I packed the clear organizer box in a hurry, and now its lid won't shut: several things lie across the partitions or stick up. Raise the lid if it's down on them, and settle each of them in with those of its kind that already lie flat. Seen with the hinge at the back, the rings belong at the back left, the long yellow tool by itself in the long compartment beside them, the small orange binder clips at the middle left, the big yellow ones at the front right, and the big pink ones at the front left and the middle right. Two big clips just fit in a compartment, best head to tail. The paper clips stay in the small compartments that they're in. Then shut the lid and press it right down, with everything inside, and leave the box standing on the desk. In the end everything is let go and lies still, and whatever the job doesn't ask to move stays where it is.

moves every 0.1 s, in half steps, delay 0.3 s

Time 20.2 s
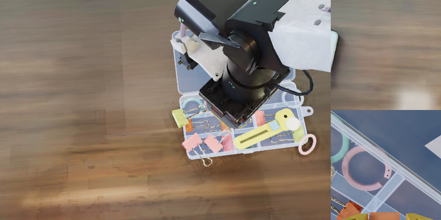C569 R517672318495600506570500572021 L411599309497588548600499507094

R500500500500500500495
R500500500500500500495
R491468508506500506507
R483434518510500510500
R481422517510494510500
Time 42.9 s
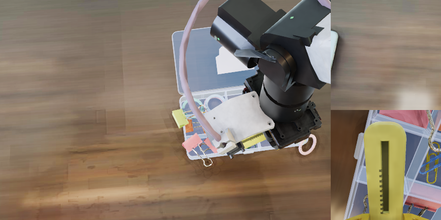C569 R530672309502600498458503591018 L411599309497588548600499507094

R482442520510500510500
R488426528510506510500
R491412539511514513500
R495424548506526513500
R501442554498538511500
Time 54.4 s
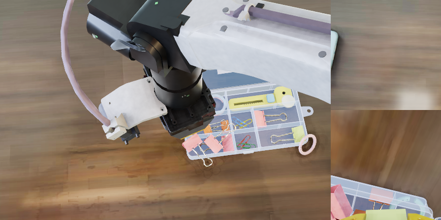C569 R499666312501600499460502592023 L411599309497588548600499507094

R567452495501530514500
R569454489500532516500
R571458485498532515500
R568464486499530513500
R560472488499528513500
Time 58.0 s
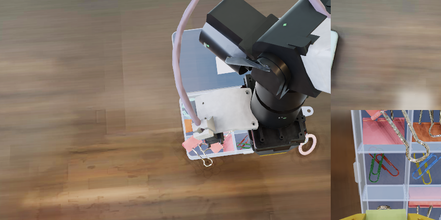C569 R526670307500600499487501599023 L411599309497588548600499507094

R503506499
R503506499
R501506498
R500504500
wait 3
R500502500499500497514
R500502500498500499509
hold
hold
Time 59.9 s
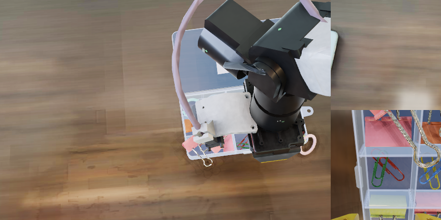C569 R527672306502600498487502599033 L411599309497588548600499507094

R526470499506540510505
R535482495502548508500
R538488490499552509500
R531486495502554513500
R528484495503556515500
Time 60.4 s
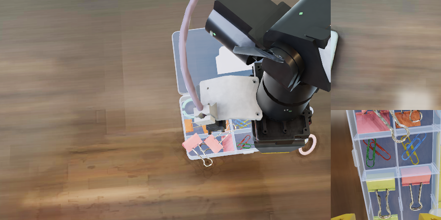C569 R527663307498600501497499600037 L411599309497588548600499507094

R525484496502556517500
R525486493500556516500
R523486492499556518500
R523486492499556518500
R523486492497556517500
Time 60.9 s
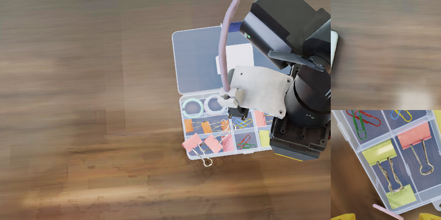C569 R534663305496600503528498596037 L411599309497588548600499507094

R523486492496554519500
R520490493497552517500
R519494495500550516500
R509508496499534509500
R505516496500522504500
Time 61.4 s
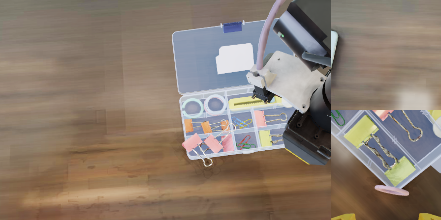C569 R539662304492600504558501582037 L411599309497588548600499507094

R501522498499512502500
R502524497498508499500
R505524496498504496500
R505520496
R502518497500500496500
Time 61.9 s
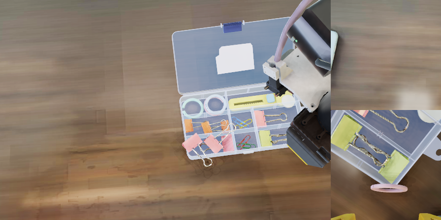C569 R541664304489599507573503569037 L411599309497588548600499507094

R500518500
R502520501503498495500
R503516499
R505510496
R504506498
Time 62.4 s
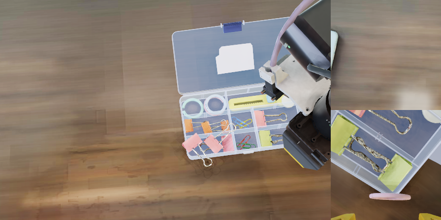C569 R541668304491599505573503568037 L411599309497588548600499507094

R504504498
R503504499
R503504499
R501504498
R502504497
R503504499
R503504499
R503504499
R503504499
R503504499
R504504498
hold
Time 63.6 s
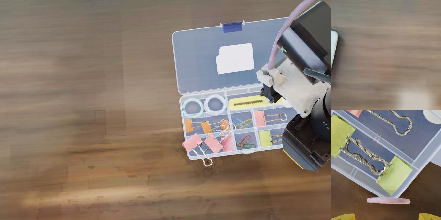C569 R541669304492600506573502568037 L411599309497588548600499507094

hold
hold
hold
R497500501
R496500502
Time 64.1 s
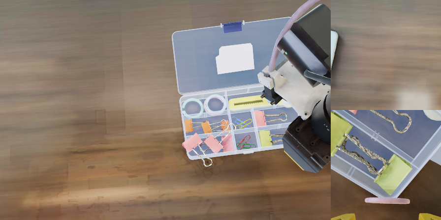C569 R542670303493600506573501568037 L411599309497588548600499507094

R495502504
R494506506
R495512504
R496516502
R498516499
R500518496
R501518498
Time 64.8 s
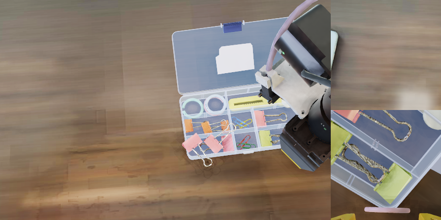C569 R541671304492599507573501568037 L411599309497588548600499507094

R501512498
R501508498
R501504498
hold
hold
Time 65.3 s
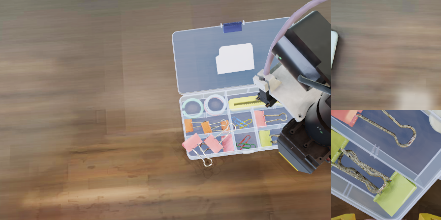C569 R541673304492599507573501568037 L411599309497588548600499507094

hold
hold
R503506499
R504506498
R504506498
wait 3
R502500501500500500495
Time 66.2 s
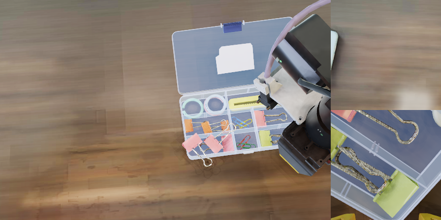C569 R541675304493600506573501568037 L411599309497588548600499507094

R502500501500500500495
R502500501500500500495
R502500501500500500495
R502500501500500500495
R502500501500500500495
R502500501500500500495
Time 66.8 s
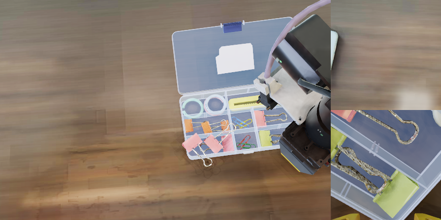C569 R541675304493600506573501568030 L411599309497588548600499507094

R500500500502500501495
R500500500502500501508
R491472511507500504500
R483444522513500510500
R483424522513502510500
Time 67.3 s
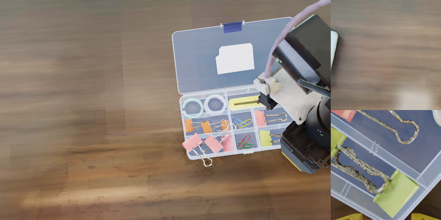C569 R541675304493600506573501568028 L411599309497588548600499507094

R482410524513502510500
R469424526508508507500
R459444527502516504500
R437456533500528504500
R423466537499538506500
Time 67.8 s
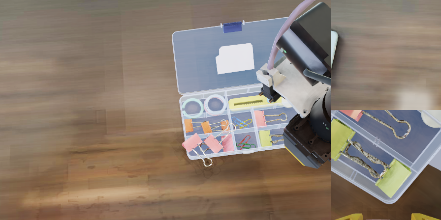C569 R541668304492599508573501568028 L411599309497588548600499507094

R415468539499546506500
R413466540500552507500
R413466540500554507500
R413466540500554507500
R414466541500554507500
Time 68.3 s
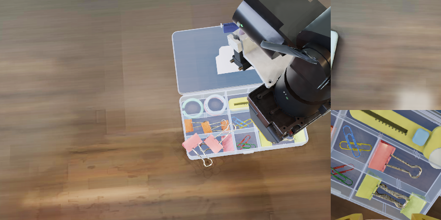C569 R529662310493599508584502555028 L411599309497588548600499507094

R415468539500554507500
R440474528500540507500
R449488521504532505500
R454498520505524503500
R461498515504518500500
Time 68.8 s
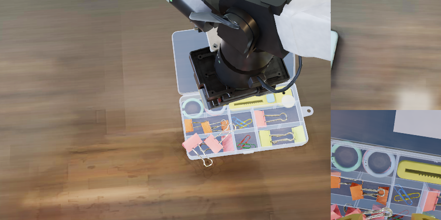C569 R514659317493599509595504529028 L411599309497588548600499507094

R474506508505510499500
R484508507506506497500
R486512504506502497500
R489516503506500497500
R493516500505500496500
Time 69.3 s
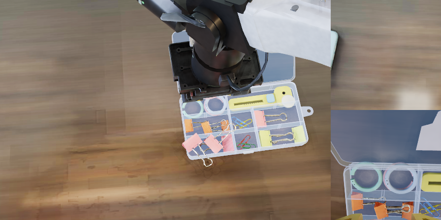C569 R507661320495599510599503515028 L411599309497588548600499507094

R499520495503500495500
R500518493501500494500
R499518495501500494500
R495516497503498495500
R494518499503498495500
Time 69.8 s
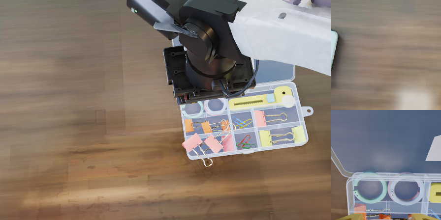C569 R506664320496599513599502515028 L411599309497588548600499507094

R497512498
R498508496
R498504496
R498504496
R498504496
